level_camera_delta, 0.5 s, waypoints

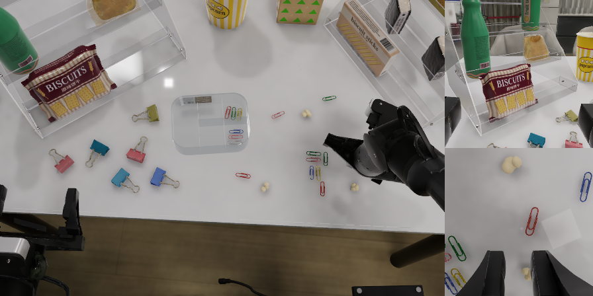R 253 803 276, 9 98 18, 88 1 -48, 17. L -277 672 183, 5 3 100, 100 6 -5, 90. Camera 850, 0 93 36, 100 0 0

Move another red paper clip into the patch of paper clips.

R521503512500525499501 L500500500
